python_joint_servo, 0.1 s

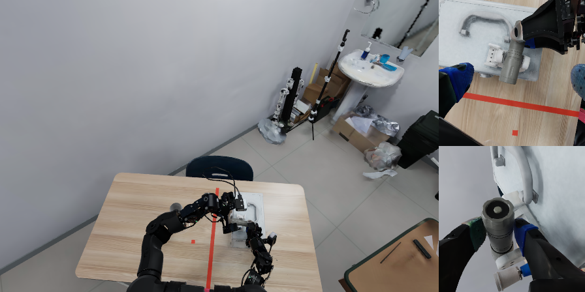R joints -7 -7 27 108 75 -27 -45, 334 -175 206, 89 25 -39, -40 2 -92, 26. L joints -74 -7 64 76 -72 -20 71, 325 -117 308, 9 -59 -80, -99 -14 -1, 94. Camera -47 -59 1242, 63 4 -78, 7 -100 1
right.servo_j([-0.120, -0.131, 0.475, 1.877, 1.318, -0.480, -0.791])
right.gripper.move(0.026)
left.servo_j([-1.290, -0.118, 1.111, 1.329, -1.253, -0.344, 1.247])
left.gripper.move(0.094)

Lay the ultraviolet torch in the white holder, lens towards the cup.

right.servo_j([-0.122, -0.133, 0.475, 1.872, 1.317, -0.471, -0.787])
right.gripper.move(0.000)
left.gripper.move(0.095)
